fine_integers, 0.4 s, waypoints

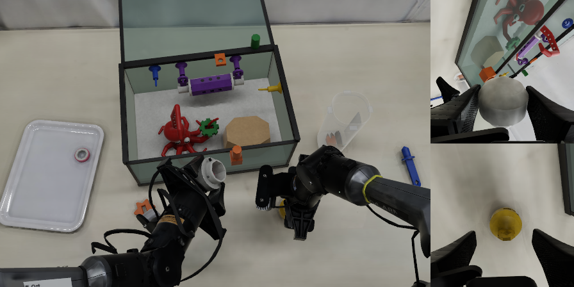R 209 -153 57, 0 2 -100, 98 -18 -1, 73. L 234 24 185, 79 -35 -50, 60 54 58, 58. Camera 3 4 852, 40 1 -92, -2 -100 -1
20925,-15286,5734,-24019,-20040,-121,7322,23396,2401,18507,11409,17660,1965,5778

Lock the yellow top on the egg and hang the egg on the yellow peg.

21241,-15555,5933,-25123,-18787,-163,7378,23386,2406,18516,11398,17657,1986,1670
